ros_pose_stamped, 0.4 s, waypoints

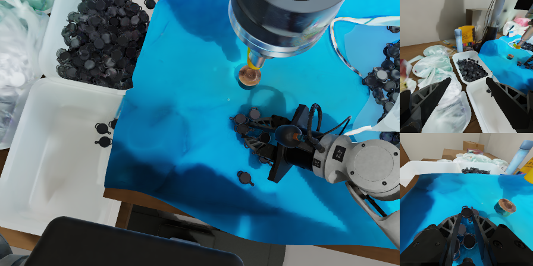R 302 -84 34, 23 78 -59, 97 -21 10, 24. L 254 408 217, 75 -31 -59, -37 -93 2, 82. Camera 116 -31 740, 22 5 -97, 22 -98 0
right_pose: {position: {x: 0.3024, y: -0.0837, z: 0.0339}, orientation: {x: -0.678, y: -0.579, z: -0.380, w: 0.248}}
right_gripper: {position: 0.0236}
left_pose: {position: {x: 0.2540, y: 0.4084, z: 0.2173}, orientation: {x: 0.875, y: -0.165, z: 0.444, w: 0.095}}
left_gripper: {position: 0.0822}

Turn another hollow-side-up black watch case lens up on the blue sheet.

right_pose: {position: {x: 0.2896, y: -0.0638, z: 0.0340}, orientation: {x: -0.575, y: -0.674, z: -0.421, w: 0.192}}
right_gripper: {position: 0.0209}
